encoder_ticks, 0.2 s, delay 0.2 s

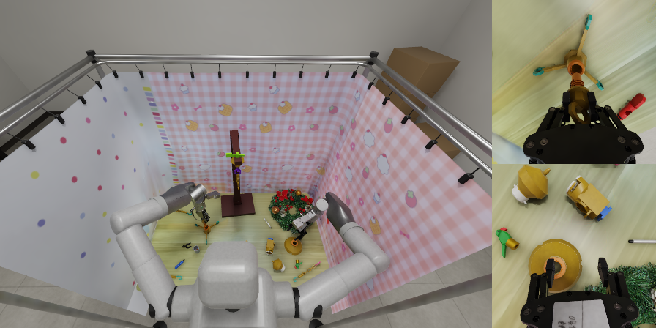R joints 106 64 -128 -79 41 -33 80, 358 -302 116, -25 52 -81, 84 54 9, 55. L joints -123 32 135 -92 -128 65 8, 427 203 140, 0 0 -100, -60 -80 0, 22. Camera -113 -31 1173, 69 0 -72, 0 -100 1
3258,2781,595,1151,2512,1673,2953,55,651,2414,3588,998,588,2791,2138,22

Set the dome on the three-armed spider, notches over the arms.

3254,2761,564,1174,2475,1645,2954,56,651,2414,3588,998,588,2791,2138,10
